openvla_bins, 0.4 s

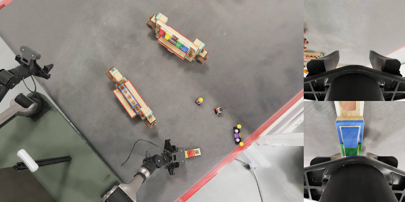R 125 260 1450, 50 0 87, -19 -98 11, 50. L -474 -171 1321, 32 -41 86, -85 -52 7, 72. Camera 1498, 0 -14 -99

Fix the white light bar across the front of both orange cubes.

128 128 128 128 128 128 146 128 128 128 128 128 128 216
